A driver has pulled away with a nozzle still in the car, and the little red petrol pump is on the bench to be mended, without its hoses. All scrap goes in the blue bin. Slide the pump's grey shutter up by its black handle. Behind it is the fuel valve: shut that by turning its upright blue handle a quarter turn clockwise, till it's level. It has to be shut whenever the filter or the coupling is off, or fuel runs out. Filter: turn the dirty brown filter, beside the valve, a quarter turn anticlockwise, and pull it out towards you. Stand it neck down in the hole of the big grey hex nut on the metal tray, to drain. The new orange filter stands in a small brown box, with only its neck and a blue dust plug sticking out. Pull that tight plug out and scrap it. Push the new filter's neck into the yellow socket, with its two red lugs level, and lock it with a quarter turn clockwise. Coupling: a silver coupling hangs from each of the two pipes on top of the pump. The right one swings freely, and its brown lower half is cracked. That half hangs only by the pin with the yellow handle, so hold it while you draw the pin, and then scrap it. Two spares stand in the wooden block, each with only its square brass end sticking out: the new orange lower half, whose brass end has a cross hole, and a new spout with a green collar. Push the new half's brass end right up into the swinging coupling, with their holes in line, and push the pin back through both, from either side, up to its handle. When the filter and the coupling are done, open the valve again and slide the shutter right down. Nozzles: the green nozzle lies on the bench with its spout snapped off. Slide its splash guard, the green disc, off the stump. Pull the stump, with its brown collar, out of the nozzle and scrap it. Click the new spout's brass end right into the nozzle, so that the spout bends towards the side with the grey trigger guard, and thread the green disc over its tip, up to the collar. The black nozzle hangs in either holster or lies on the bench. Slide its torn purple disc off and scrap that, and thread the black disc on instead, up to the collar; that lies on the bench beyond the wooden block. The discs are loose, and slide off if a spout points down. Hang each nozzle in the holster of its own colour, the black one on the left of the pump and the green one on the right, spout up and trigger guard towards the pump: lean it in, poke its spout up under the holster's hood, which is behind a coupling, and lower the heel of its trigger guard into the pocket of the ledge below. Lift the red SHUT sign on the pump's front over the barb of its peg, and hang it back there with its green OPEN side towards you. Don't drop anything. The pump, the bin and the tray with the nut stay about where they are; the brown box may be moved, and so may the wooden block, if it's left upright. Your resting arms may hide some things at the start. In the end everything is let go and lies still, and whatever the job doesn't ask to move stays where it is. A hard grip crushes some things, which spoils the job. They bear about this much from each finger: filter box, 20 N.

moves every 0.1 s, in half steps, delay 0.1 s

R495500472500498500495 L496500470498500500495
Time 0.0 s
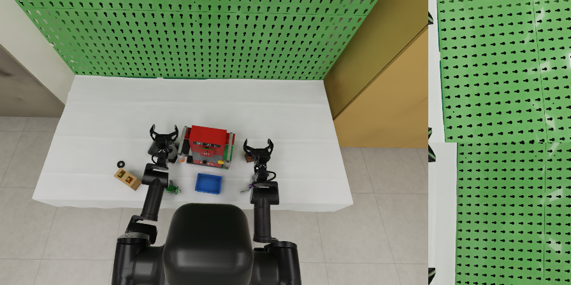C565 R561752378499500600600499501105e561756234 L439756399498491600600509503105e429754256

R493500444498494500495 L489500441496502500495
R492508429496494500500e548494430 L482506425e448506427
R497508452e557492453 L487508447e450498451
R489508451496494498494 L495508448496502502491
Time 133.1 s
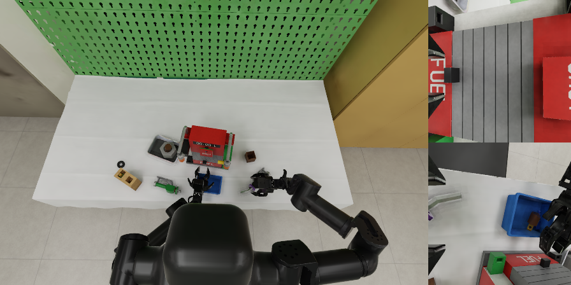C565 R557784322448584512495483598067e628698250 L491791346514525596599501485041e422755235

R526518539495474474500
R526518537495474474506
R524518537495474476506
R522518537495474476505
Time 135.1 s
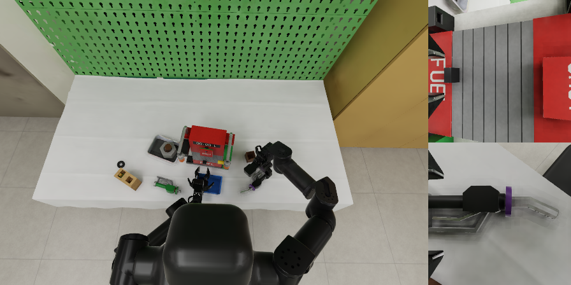C565 R573798341508598482437519576079e605710282 L491791346514525596599501485041e422755235

R504498502
R504498502
R504498502
R504498502
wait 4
R504530494
R507558488
R503566478
R501552482
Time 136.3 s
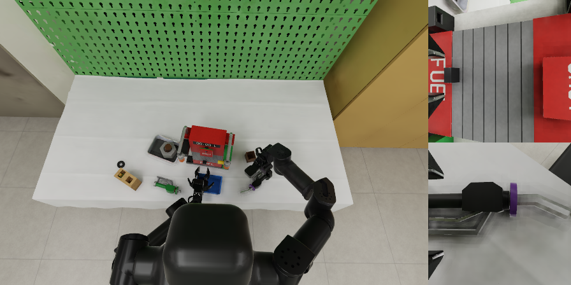C565 R575806340508598483438519576079e604712282 L491791346514525596599501485041e422755235

R499542488
R496524492
R494510494
R494504498
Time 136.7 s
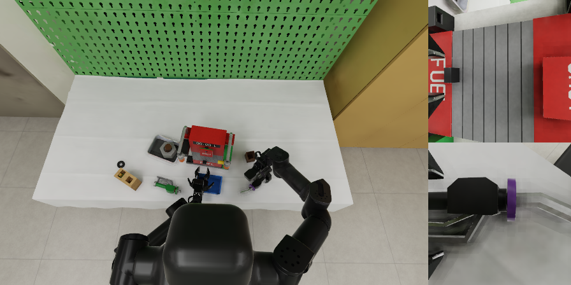C565 R576811339509598483438519576079e602714282 L491791346514525596599501485041e422755235

R494504500
R494502498498500502460
R494502498498500502460
R496502498498500500460
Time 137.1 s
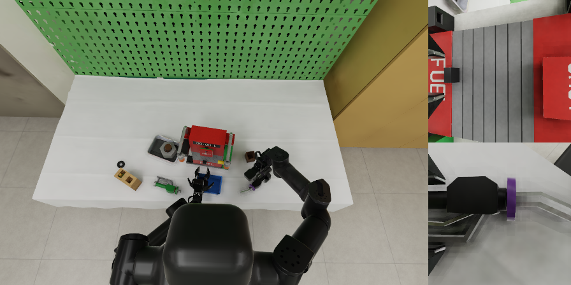C565 R575811339508598483438519576056e602714282 L491791346514525596599501485041e422755235

R498502496498500500460
R498502496498500500460
R500504496498500500460
R498504496
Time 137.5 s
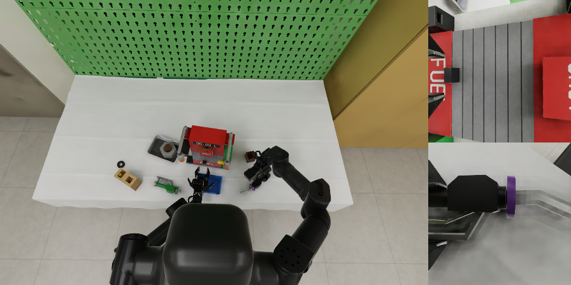C565 R575811339508598482438519576056e602714282 L491791346514525596599501485041e422755235

R498502496
R498458496
R500414496
R500430508
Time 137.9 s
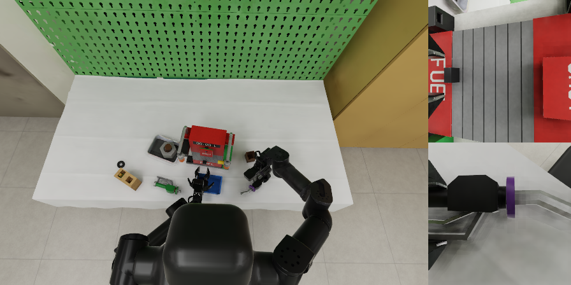C565 R575803338509598480438521575056e604713282 L491791346514525596599501485041e422755235

R499472510
hold
hold
hold
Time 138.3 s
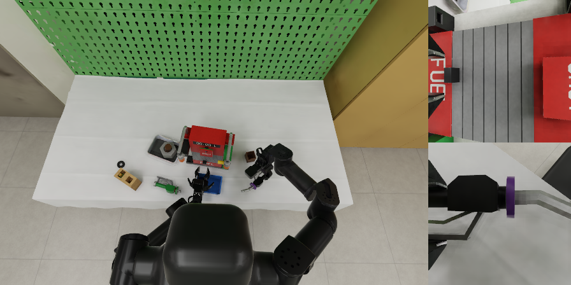C565 R575800339508598481438520576056e606710280 L491791346514525596599501485041e420754234

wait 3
L505488478502514494500
L512476459507530488500
R472494491501508512490 L509476450507532486507
R443486481503516524490 L507478450507530488507
R453492484501512520490 L504486468504520492505
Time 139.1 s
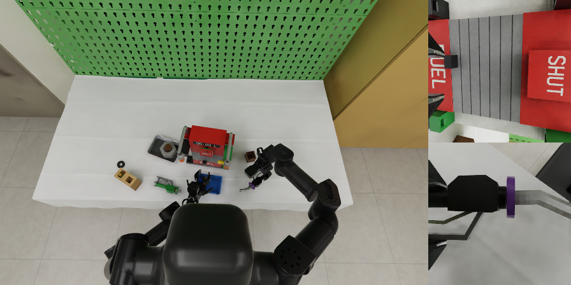C565 R569798337499598482441514580056e608710279 L494785337537518591593493463046e412751232

R453492482501512520490 L506486468502520492505
R439488479503516526490 L512476459505528488500
R453492482501510520490 L504484468504520492500
R455492482501512520490 L504486468504520492500
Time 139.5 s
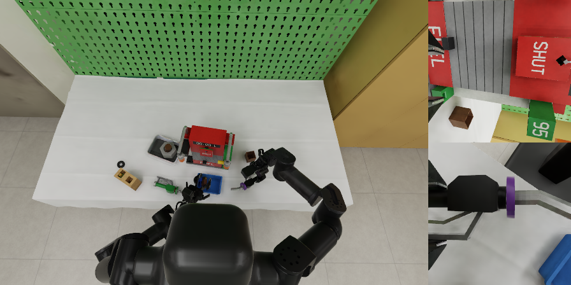C565 R559796334483597484447505584056e611711275 L496782330552513585586489449050e405747231

R439486481503518526490 L510478458505528488500
R455490482501510518490 L504486470502520494500
R455492480499510518490 L504484470504520492507
R439488479501518526490 L512474461507526488507
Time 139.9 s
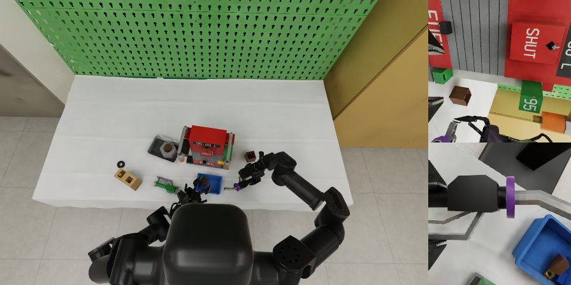C565 R549793331467593487456496590056e613712271 L498777323567505574574485435052e400744231

R453492482501512520490 L504488470502518494500
R455492480501512520490 L504488470502520492500
R439486481501516526490 L510476458507528488500
R453490478499510518490 L503486474504518492500
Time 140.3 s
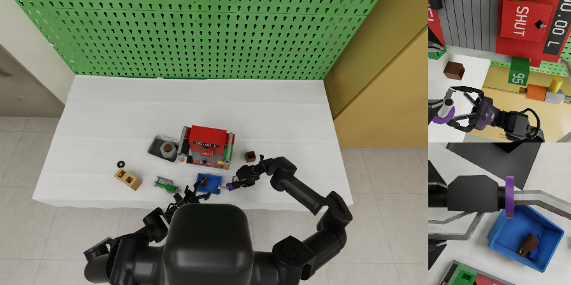C565 R538790328450586493467488594056e615713267 L500773315579498561560483422057e397742232

R459492480501510518490e503518476 L503486476504518492506
R453490484501514522490e503518474 L508482470505522490506
R453492480499512520490 L503484474504518492505
R473496487499506510490 L501490488502510496500
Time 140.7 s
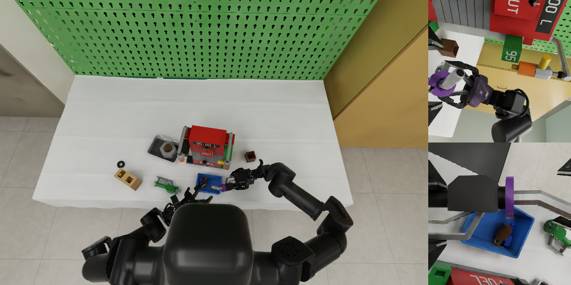C565 R529788325438579498477484596056e616716263 L501770309586491550548482414062e395740233

R478496491502506508490
R476494493501508510490
R475496489499506510490
R480498491500506508490
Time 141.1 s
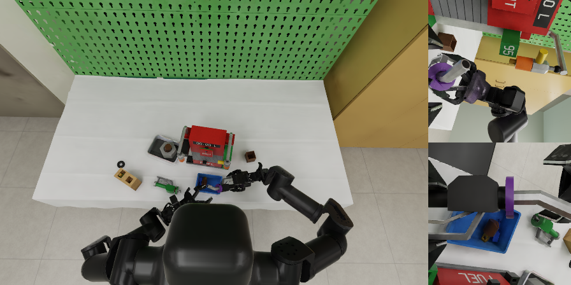C565 R525787323434575501482482597056e616717261 L501769309587491549547482413063e395740233

R482496491500504508490
R484496493500504508490
R484496495502504506490
R484496493502504506490
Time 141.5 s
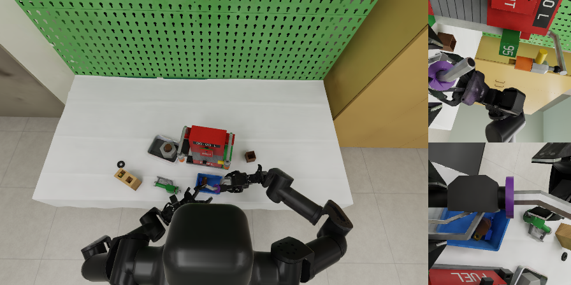C565 R521786322430571504486481597056e616718260 L501769309587491548546482413063e395740233

R486498493500502506490
R492500496
R496500500
R496500500
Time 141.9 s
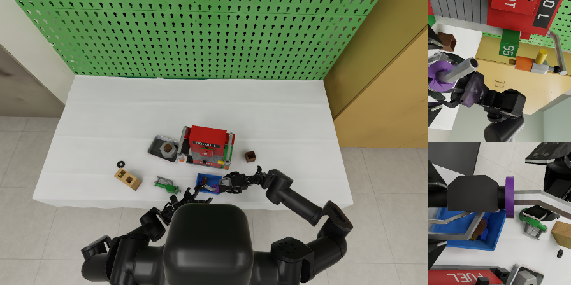C565 R521786322429570504487481597056e616718260 L501769309587491548546482413063e395740233

R496500500
R494498500
R494498500
R496500500
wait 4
L521496511500498500500
L543494522498496500500
